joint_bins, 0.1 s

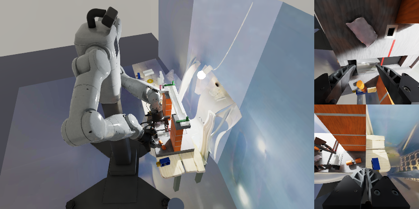R joints -64 -10 -2 -125 75 -4 -40, 256 -251 127, 57 11 -82, 19 -98 0, 0. L joints 96 -94 -58 -86 -114 -33 58, 291 -81 41, 19 -34 -92, 97 19 13, 56. Camera 272 -894 1058, -1 73 -69, 100 1 0

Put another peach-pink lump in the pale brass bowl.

128 128 128 128 128 128 128 0 128 128 128 128 128 128 128 204
